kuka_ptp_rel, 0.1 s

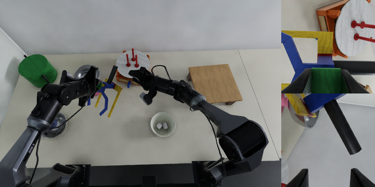R joints 28 99 -61 -65 -36 -44, 379 24 260, 49 84 -25, 4 27 96, 42. L joints -16 75 -65 -9 46 -72, 331 175 276, 57 -27 -78, 66 -42 63, 28. Camera -1 -2 857, 44 0 -90, -2 -100 -1

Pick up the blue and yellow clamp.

R: PTP_REL {A1 1.48, A2 0.23, A3 -1.48, A4 -1.56, A5 1.29, A6 -4.10}
R: GRIP(40.9)
L: PTP_REL {A1 -0.03, A2 -0.03, A3 0.09, A4 -0.04, A5 -0.11, A6 0.17}
L: GRIP(0.0)
